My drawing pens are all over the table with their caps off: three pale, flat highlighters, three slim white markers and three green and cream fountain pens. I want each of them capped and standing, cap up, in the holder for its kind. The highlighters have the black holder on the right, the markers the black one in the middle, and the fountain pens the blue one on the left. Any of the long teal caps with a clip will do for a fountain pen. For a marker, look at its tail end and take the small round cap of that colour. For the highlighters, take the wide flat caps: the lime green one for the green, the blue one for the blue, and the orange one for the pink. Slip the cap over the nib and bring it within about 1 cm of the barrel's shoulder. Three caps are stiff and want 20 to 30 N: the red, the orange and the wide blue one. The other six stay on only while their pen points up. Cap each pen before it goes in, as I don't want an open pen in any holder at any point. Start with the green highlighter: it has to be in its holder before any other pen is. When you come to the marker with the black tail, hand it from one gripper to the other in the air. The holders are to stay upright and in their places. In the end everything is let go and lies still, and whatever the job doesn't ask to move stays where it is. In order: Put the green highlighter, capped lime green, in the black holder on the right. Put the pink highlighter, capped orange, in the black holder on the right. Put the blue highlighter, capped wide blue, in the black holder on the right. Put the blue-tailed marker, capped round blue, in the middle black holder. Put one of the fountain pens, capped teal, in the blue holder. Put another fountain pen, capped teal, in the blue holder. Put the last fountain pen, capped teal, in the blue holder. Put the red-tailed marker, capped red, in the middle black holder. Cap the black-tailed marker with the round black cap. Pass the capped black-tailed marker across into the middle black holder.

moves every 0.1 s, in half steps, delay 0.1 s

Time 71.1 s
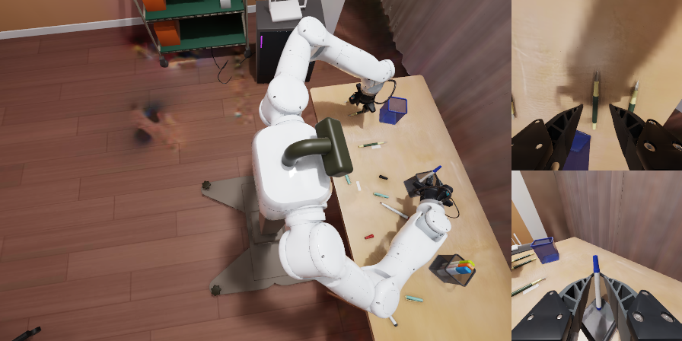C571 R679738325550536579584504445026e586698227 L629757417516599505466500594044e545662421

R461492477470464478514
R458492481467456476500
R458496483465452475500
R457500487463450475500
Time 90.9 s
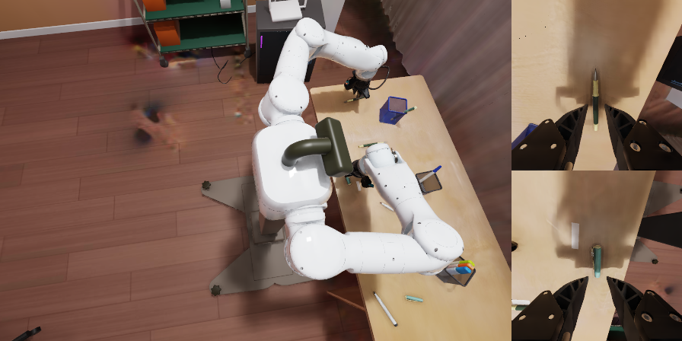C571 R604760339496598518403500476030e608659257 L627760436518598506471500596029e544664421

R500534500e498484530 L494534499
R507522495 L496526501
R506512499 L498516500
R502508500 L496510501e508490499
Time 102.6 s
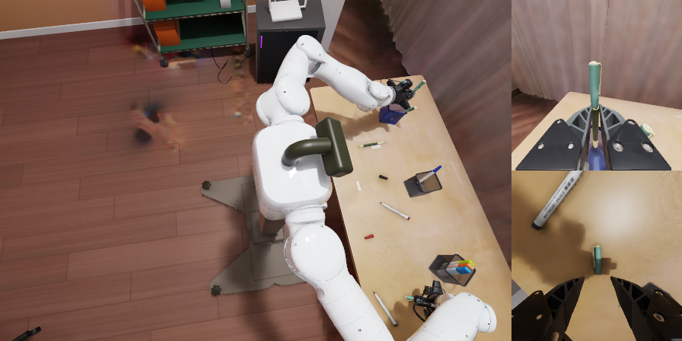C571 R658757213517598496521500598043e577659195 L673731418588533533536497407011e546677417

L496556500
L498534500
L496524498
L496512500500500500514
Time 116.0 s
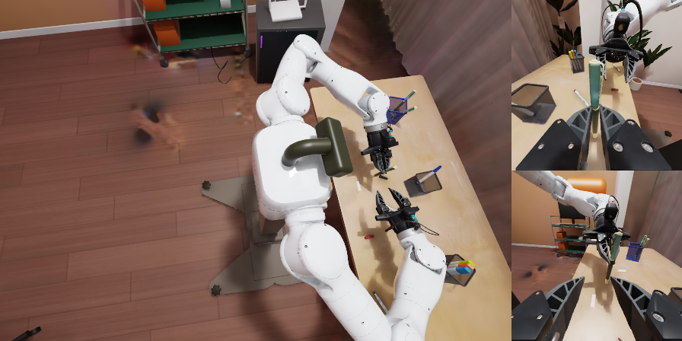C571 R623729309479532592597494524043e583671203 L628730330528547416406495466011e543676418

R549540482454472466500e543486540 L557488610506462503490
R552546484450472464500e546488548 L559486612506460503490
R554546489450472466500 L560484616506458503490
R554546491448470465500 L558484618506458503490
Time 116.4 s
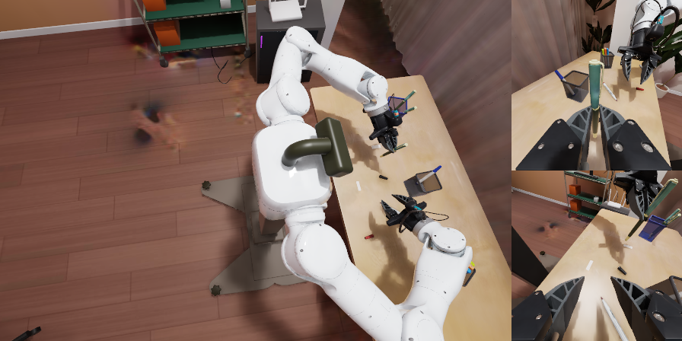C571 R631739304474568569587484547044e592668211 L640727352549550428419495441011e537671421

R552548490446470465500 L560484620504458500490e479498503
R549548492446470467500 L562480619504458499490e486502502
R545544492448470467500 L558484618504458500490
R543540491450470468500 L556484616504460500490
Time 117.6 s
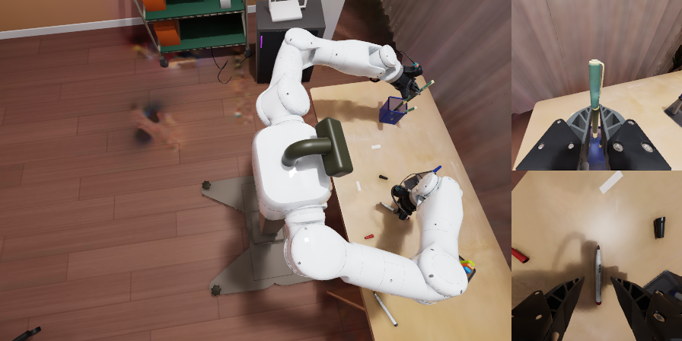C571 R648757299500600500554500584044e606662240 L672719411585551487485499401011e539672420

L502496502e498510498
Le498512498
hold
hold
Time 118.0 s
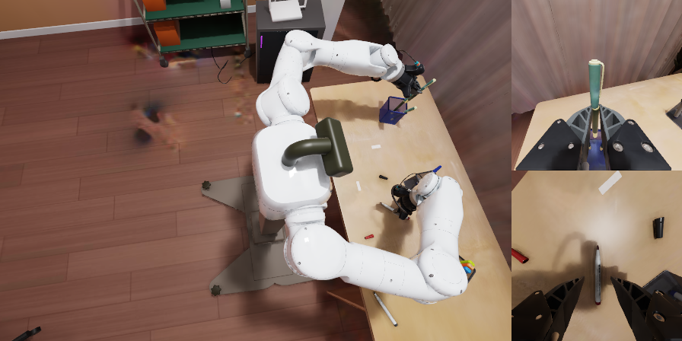C571 R648757299500600500554500584044e606662240 L673718411586550487485499401011e540674420

hold
hold
hold
hold
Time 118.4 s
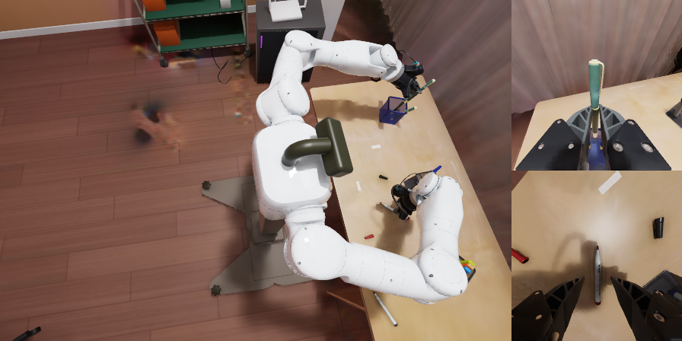C571 R648757299500600500554500584044e606662240 L673718411585550487485499401011e539674420

hold
hold
R502514500500500500485 L498518500501500504490
R502530500502498500485 L496534500503500508490
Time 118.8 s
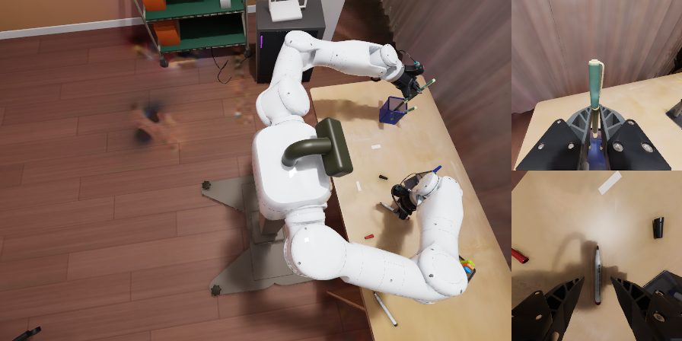C571 R648757299500600500554500584041e606662240 L673719412585551487485499401011e540674420

R500540500500498500491 L496560498501500506490
R498542498 L496574498
R498532500 L492588499
R498524498 L494586501
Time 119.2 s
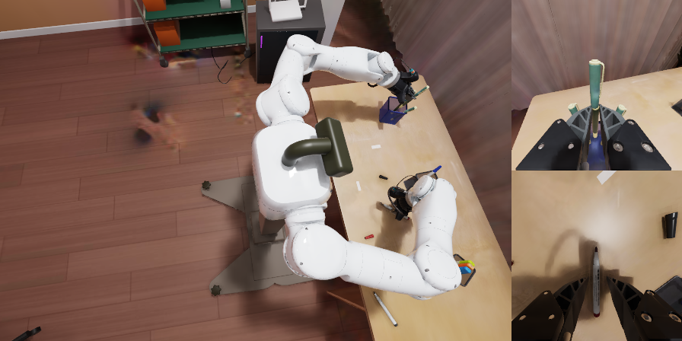C571 R648764300500600500553500584030e606665242 L673730411584553487485500401011e541677418

R500514498 L494570501
R500510498 L494556499
R500504498500500500470 L498532500
R500502498500498500470 L498520498
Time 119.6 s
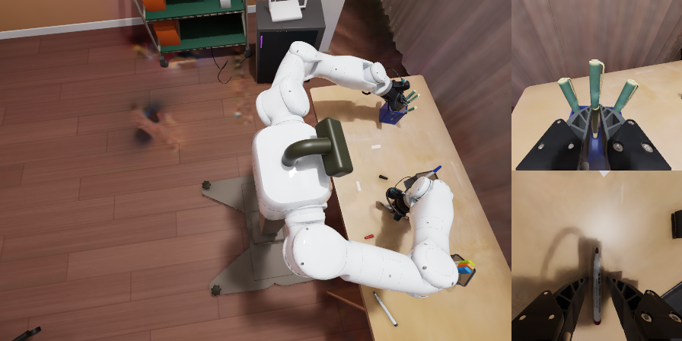C571 R648767300500600500554500584023e606667243 L672742412584553487486499401011e543682416

R500500498500498500483 L498508500500500500514
R500500498500500500490 L498506500500500500510
R500500498500500500490 L496502500502500500508
R500500498500500500490 L494500499
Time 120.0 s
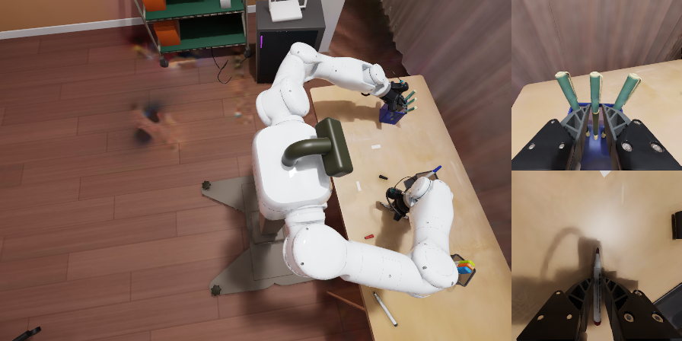C571 R648767300500600500553500585010e606667243 L672743412584553488486500401020e543682416

R500488498 L486494500
R500476498 L477490503
R506458487505506507490 L467480506
R509446473510514513490 L459474507
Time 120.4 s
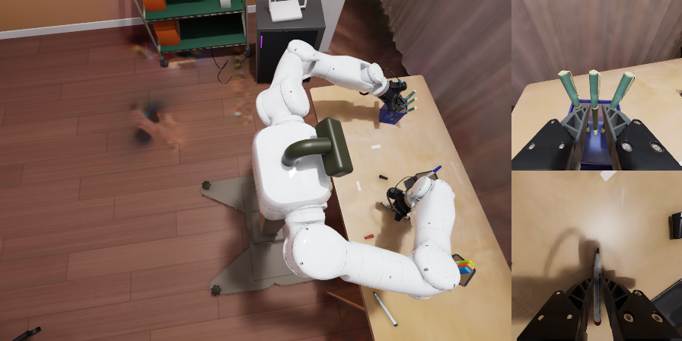C571 R648764299498600501553500585010e606665241 L668742412584553488485500401020e540680417

R518434454514518516490 L456480482506514501524
R517430448518518518490 L457488456512528501524
R519426442520520519490 L458500430518540504515
R520426440522520519490 L460506418520546504500
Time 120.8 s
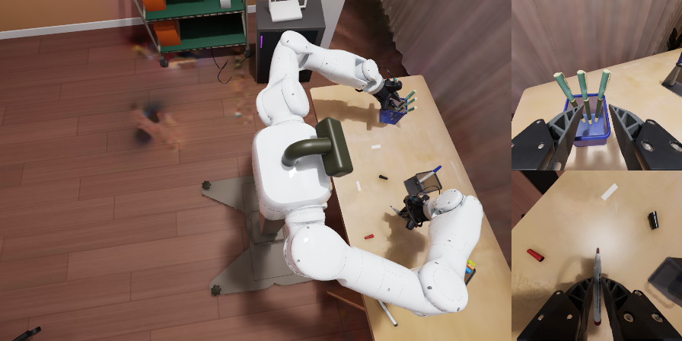C571 R649752290485598513563499578010e604661231 L660738407581555480472506404043e534675420

R520430440522520517490 L464508403520550504500e500502500
R519434442522520515490 L466508397520554504500e508510497
R516444452521518513490 L466512385517556506500
R515452460517516508490 L468512381517556506500
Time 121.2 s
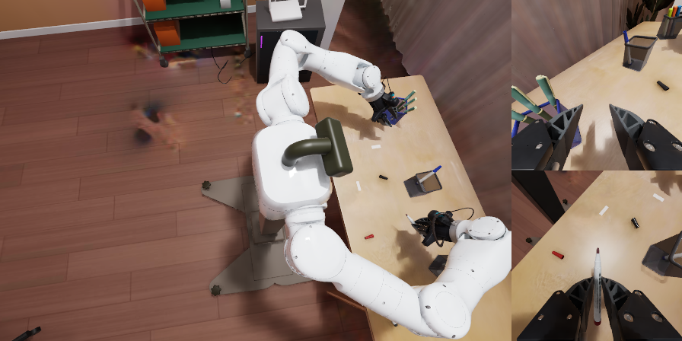C571 R652738279476592530573497569010e600659222 L652741387567563460438517423044e534675420

R509474479510508503490e494482487 L467514373518560504500
R505490493e500480498 L468516371518560504500
L468516369520560504500
L468516367520562504500
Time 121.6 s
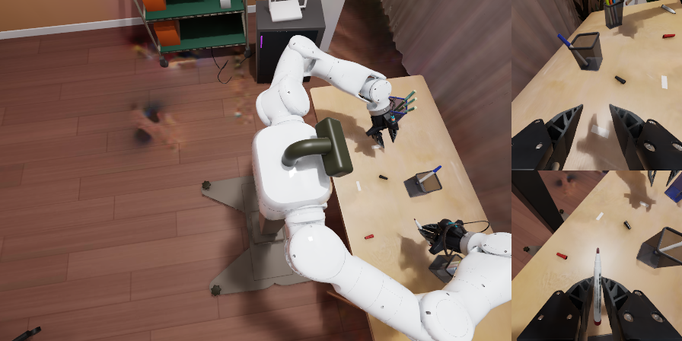C571 R653734275475589537576495564010e599657219 L644745362543572446412522459044e543678417

L468516367520562504500
L468516369522560505500
Re503482506 L468514367522560503500e585524436
Re505478507 L468516369522560501500e586522424
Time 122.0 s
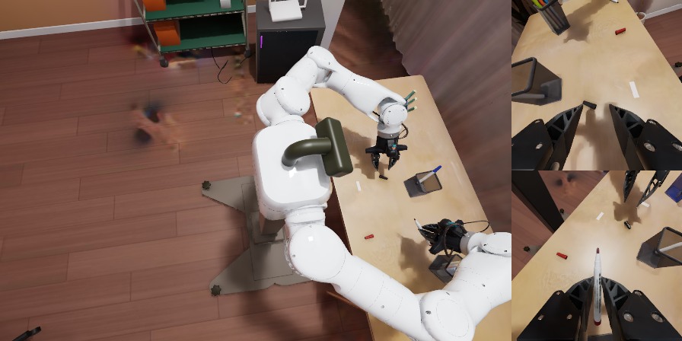C571 R653734275475589538576494565010e599656219 L637750335515582445402521505044e559682408

R501500494 L466514367520558500500
L466514371522558499500
L465514375525558495500
L467514377527558493500
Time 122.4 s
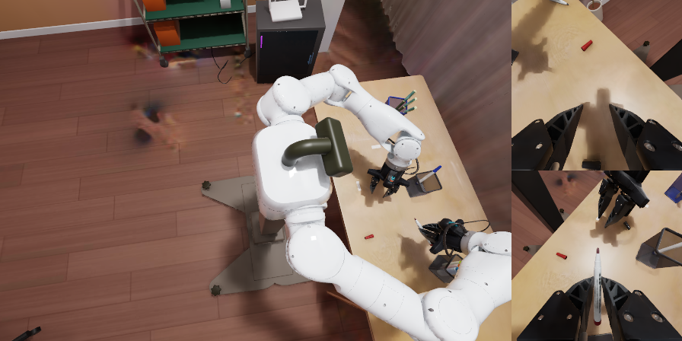C571 R653734275475590537576494565010e599654220 L629753309494590458413517547044e576684390

Re503482506 L468512381528558489500
Re505480509 L472510386530558486500
L473510396530554484500
L476508402529552479500
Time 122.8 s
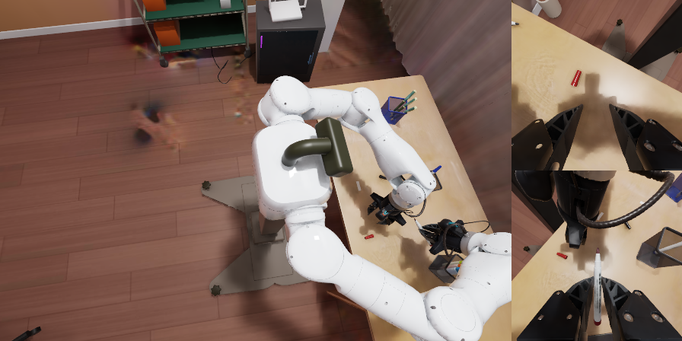C571 R653734275475590537576494565010e600652220 L623756285489597481441509580044e588680364

L481506423525546479500e516456385
L484504436523542481500e506454400
L499502472514524486500
Re503488506 L501500492505508495500
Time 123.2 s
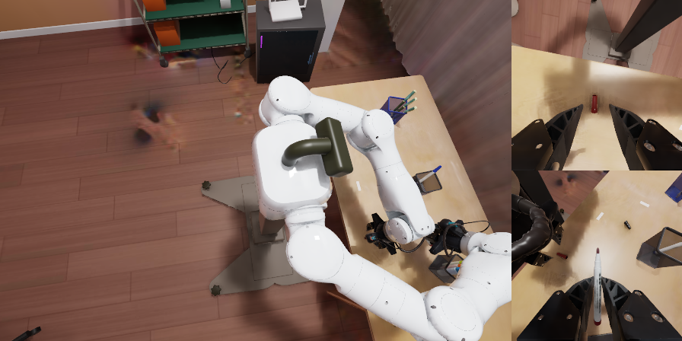C571 R653734275475589537576494565010e600651221 L618757270498600499469501595044e591674343

Re503490506 L505500507
L504500502
hold
hold
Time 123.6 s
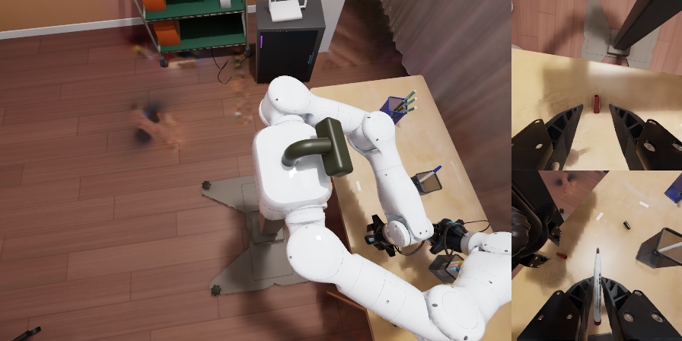C571 R653734275475590537576494565010e600650221 L619757270500600500471500596044e591673341

hold
hold
hold
hold
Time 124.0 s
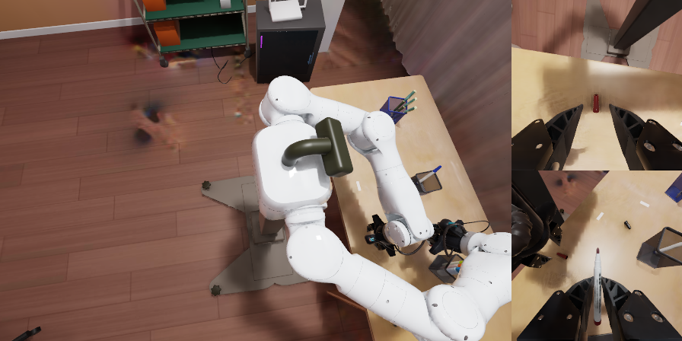C571 R653734275475589537576495565010e600650221 L619757270500600500471500596044e591673341

L500514502500500500485
L500528502500500500485
L498540504502500500490
L496542501
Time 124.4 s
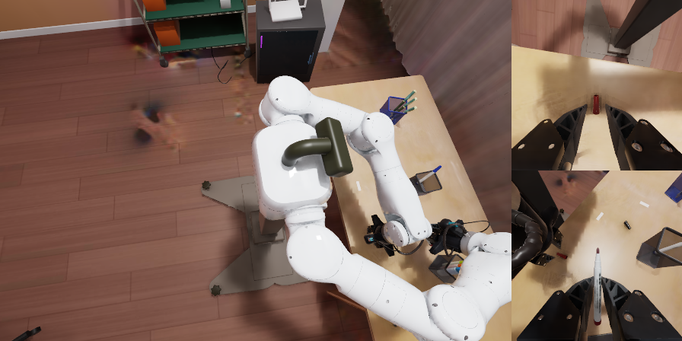C571 R653734275475589537576494565010e600650221 L619760270500600500471500596031e591674341

L496534501
L498524502e499500494
L498516502e501494494
L502508502
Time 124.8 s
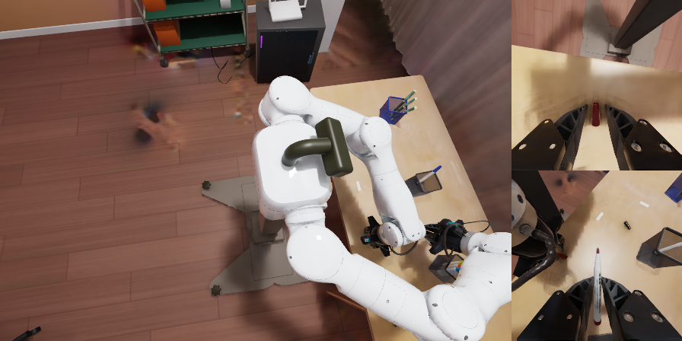C571 R653734275475589537576494565010e600650221 L619766270500600500471500596030e590676339

L502504502500500500470
L500502500500500500470
L500500502500500500483
L500500500500500500489
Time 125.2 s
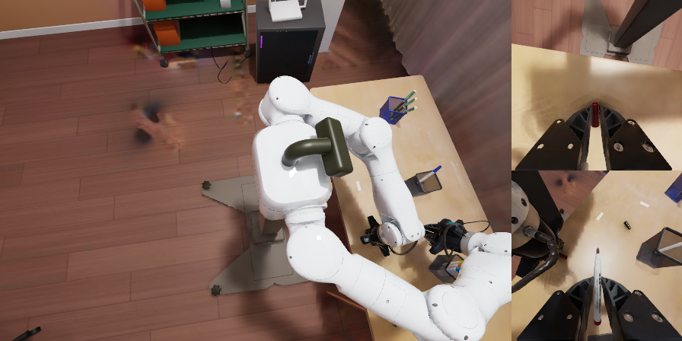C571 R653734275475589537576494565010e600650221 L619767270500600500471500596011e590676339

L500500500500500500489
L500500500500500500489
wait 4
R503506510512506503490 L500488500
R503512523524512505490 L500476500
R502522531531516508490 L502452514484486514490
R500524536537518509490 L503436527470474529490
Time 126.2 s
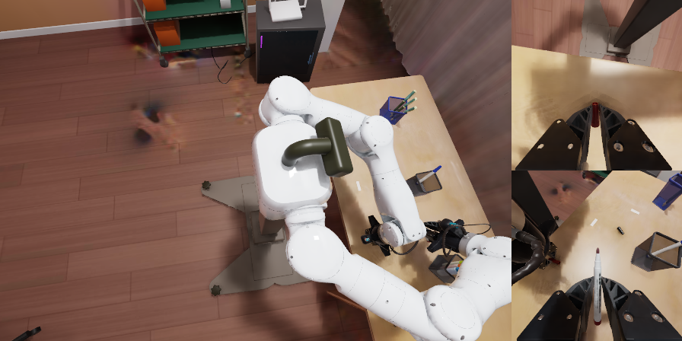C571 R654735279475584549579489560010e600653220 L618764271498600498470501595011e590675342

R494524546539518509490 L512418548460464533490
R488524551541518511490 L504406549453464535490
R472518561542518515490 L507396561447462534490e475498652
R460516566544518518490 L504394565443460533490e455504650
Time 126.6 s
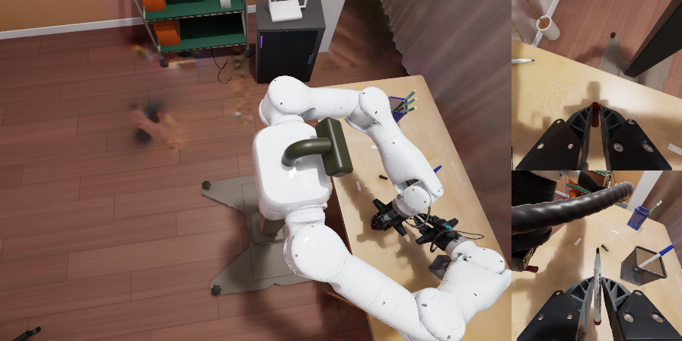C571 R652738291478564574587478544010e598663219 L618747280478592467446517582011e590674366

R434506576545518524490 L507394575444458529490
R415498582545518530490 L503396575444458527490
R398484576546514534490 L501402575446458528490
R391474569546512536490 L501410575446458528490
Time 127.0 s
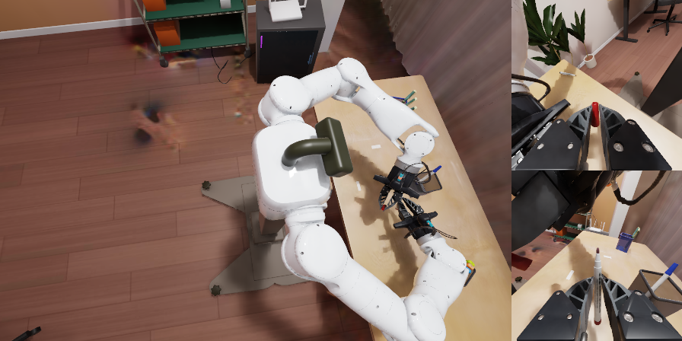C571 R639737307481532593595483525010e593672214 L619725294476564427420530552011e577676394

R398470556540512535490e457548471 L501424571448456530490
R408466547536510533490e459546475 L502438567450454532490
R451480522522506519490 L501454559451458534490
R481496504505500507490 L501466555453460535490e413524536
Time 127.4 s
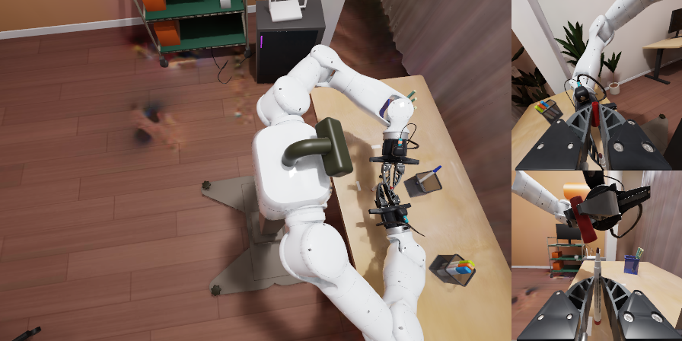C571 R621731318485501599599499515010e587680210 L620709307494527404403522513011e558679410

L501482544462464532490e427522523
L500492536466470530490
L498510518480484518490
L497526506495496505490
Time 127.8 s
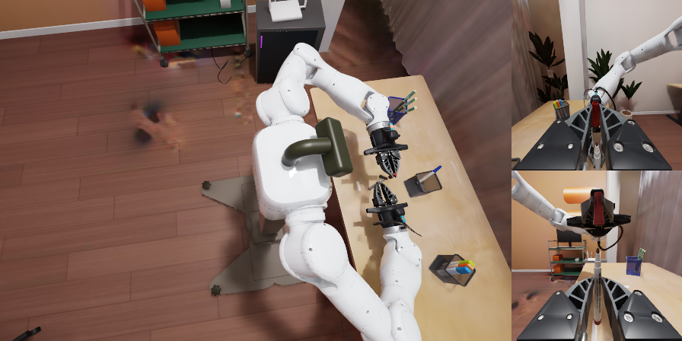C571 R620730319485500599599500515010e586681209 L621705315514502401401501486011e545683415

L500520500
L500516500
L498510500
L498506500
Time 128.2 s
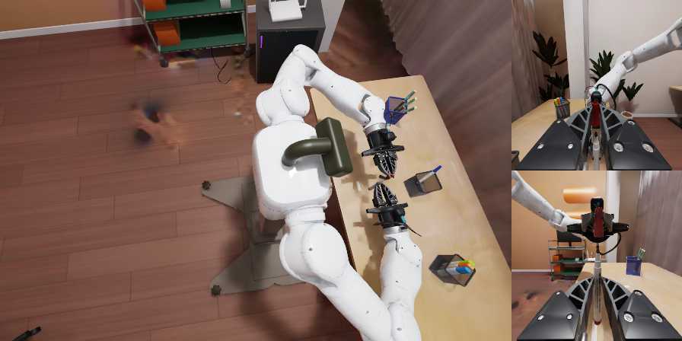C571 R620730318485500599599500515010e586681209 L621708315515501401401500485011e544684414

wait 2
L498504500
L498506500
L498510500
L498514498
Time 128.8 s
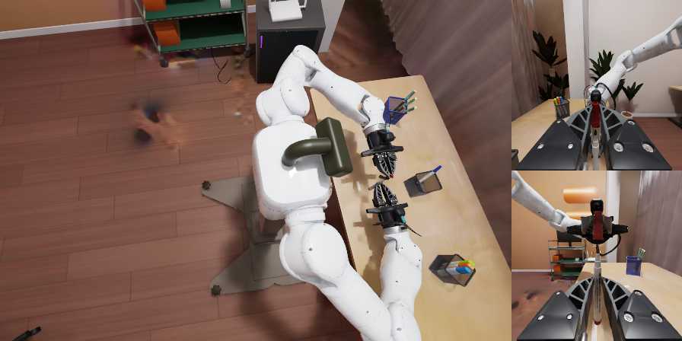C571 R620730318485500599599500515010e586681209 L621709315515501401401500485011e544684414

L498514498
L500510500
L500506502
L500506500
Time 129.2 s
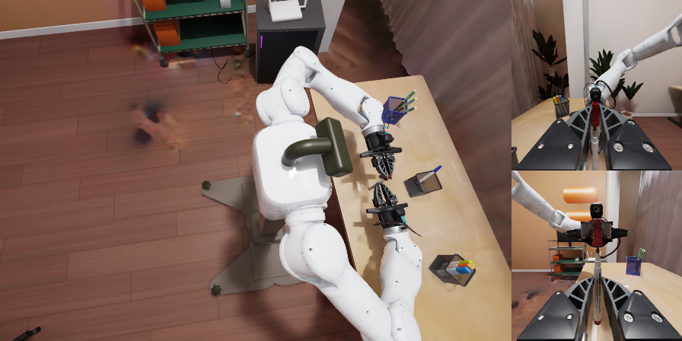C571 R620730318485500599599500515010e586681209 L620711315514501401401500486011e544685414

L500506500
L500506500
L500506500
L500506500
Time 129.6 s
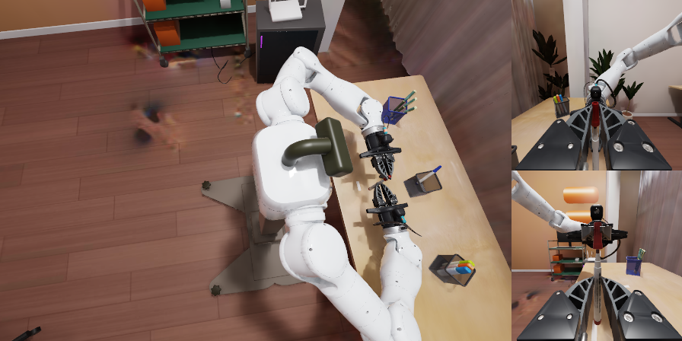C571 R620730318485500599599500515010e586681209 L621712315515501401401500485011e544686413

L500506500
L500506500
hold
hold
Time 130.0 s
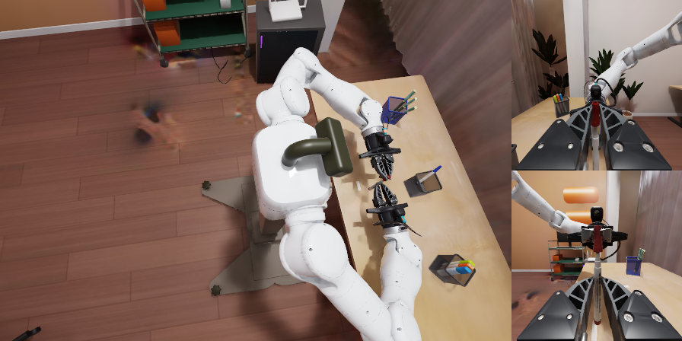C571 R620730318485500599599500515010e586681209 L621713315515501401401500485011e544686413

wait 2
L498502500
L498504500
L500506500
L500508500
L500510500
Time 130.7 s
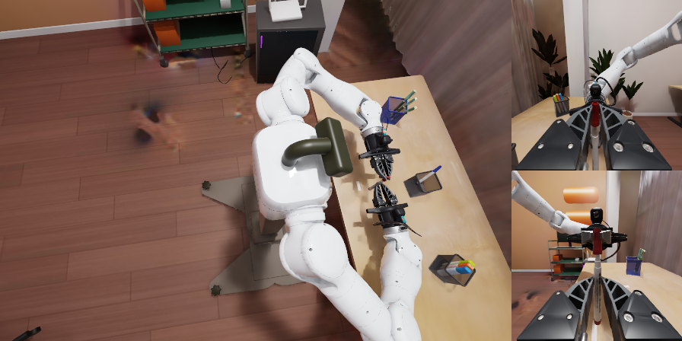C571 R620730318485500599599500515010e586681209 L620714315514501401401500486011e544686413

L500512500
L500522500
L500532500
L500540498
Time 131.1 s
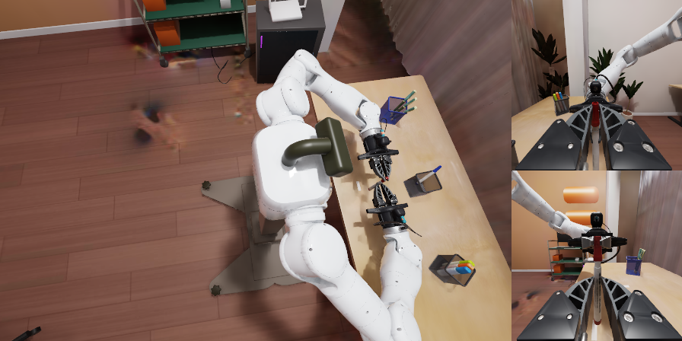C571 R620731318485501599599501515010e586681209 L621717315514500401401501486011e545688412

R500496504 L498550500
R497490506 L498556504
R497486508 L495560505505498507490
R499484508 L495560507507498507490
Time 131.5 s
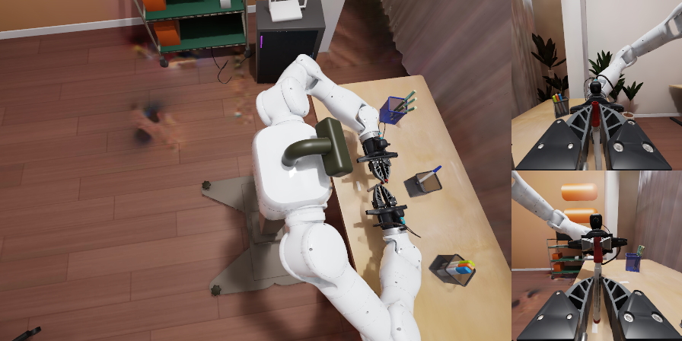C571 R620733317486503599599502514010e585681209 L621719314514496401401503486011e546690410

R499484508 L495560509509498509490
R499482508506500497490 L495556511511498509490
R499482510506500497490 L493554511511498509490
R501480510506500497490 L493550511511498509490
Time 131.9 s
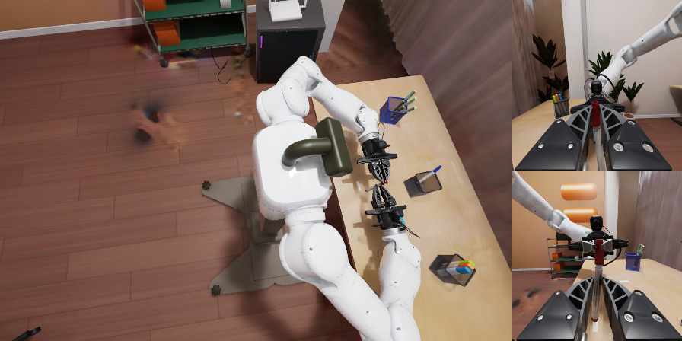C571 R620733317486503599599502514010e585681209 L621721314514495401401503486011e547692409

R501478508506498497490 L493550511509498509490
R499478508506498497490 L493528511509500509490
R501478508506498497490 L493506511511500509490
R503478508506500497490 L495490511509498507490
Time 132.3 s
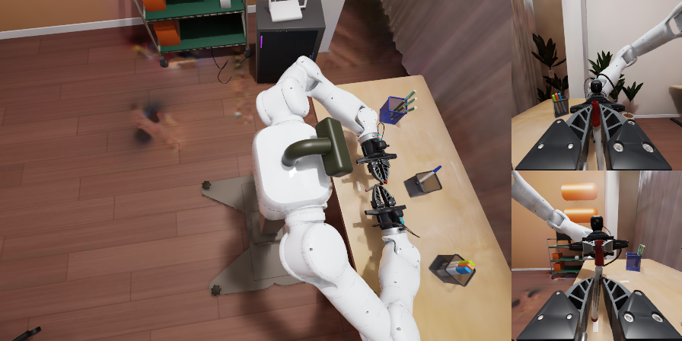C571 R619733317485502599599501515010e585681209 L621720314513497401401502486011e546691409

R507484505 L499480508506498503490
R508494501 L501490506
R506502497
R504508497 L500506502
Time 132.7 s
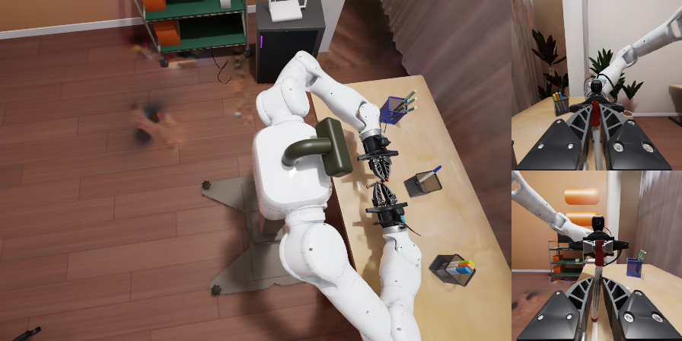C571 R619730319485499599599499515010e586681209 L621717315514500401401501486011e545688412

R504508497 L500506502
R504508497 L500506502
R502506496 L498504502
R502504498 L498504502
R500504498
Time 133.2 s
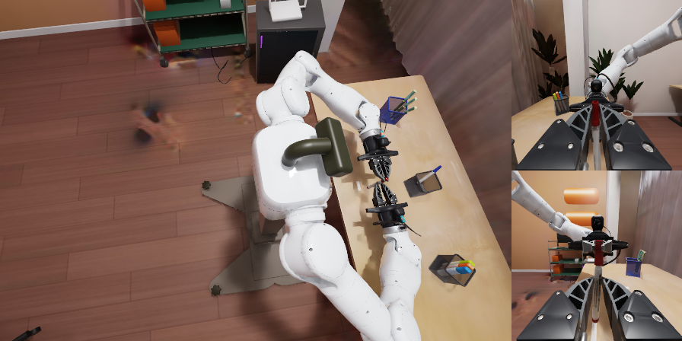C571 R620730319485499599599499515010e586681209 L621718315514500401401500486011e545688412

R500504496
R500504498
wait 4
R500500498500500500517
R500500498500500500517
R500500496500500500514
R492498499 L504492499
